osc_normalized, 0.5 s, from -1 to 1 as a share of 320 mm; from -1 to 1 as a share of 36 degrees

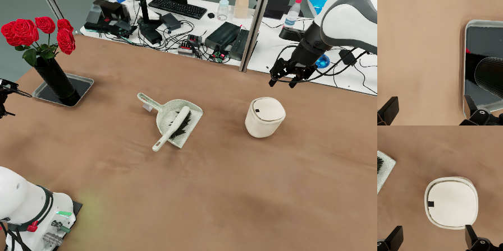R 624 -134 266, -13 22 -97, 47 -84 -26, 85. L 317 877 128, 34 0 -94, 94 3 34, 84. Camera 21 10 798, 53 18 -83, 32 -95 0

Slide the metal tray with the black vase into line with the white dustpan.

[0.000, 0.000, 0.000, 0.000, 0.000, 0.000, -0.99, 0.000, 0.000, -0.001, 0.000, 0.000, 0.000, -1.00]
